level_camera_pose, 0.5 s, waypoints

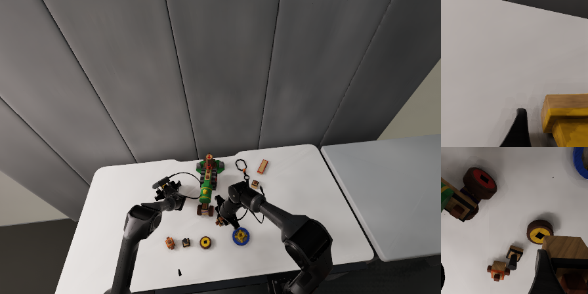R -14 845 337, -25 97 -3, 54 12 -84, 31. L -331 990 578, -55 50 67, 78 1 63, 54. Camera 1007, -2 76 65, 100 3 0
R497711334475597497554512416031 L417747395445550567578501563054

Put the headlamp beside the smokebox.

R497711334475597497554512416000 L418748395446550568579501562000
